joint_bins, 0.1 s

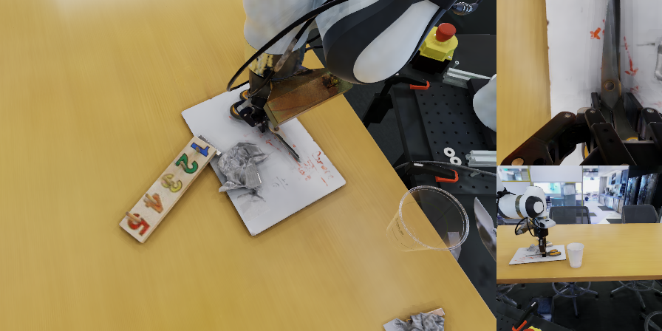R joints 5 18 2 -136 -3 154 67, 499 65 23, -1 0 -100, 84 54 0, 30. Camera 520 427 544, 3 -45 -89, -100 -4 -1

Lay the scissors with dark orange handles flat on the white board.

128 128 128 128 128 128 128 131
